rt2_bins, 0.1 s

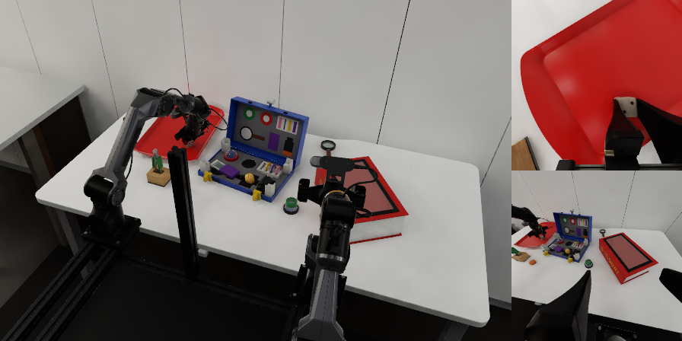R 110 -278 289, 87 14 -48, 15 -99 -2, 100. L 506 309 32, 24 43 -87, 87 -50 0, 29. Camera -697 -347 991, 74 24 -63, 31 -95 1

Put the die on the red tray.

0 128 128 128 128 128 128 0 128 128 126 128 129 128 142
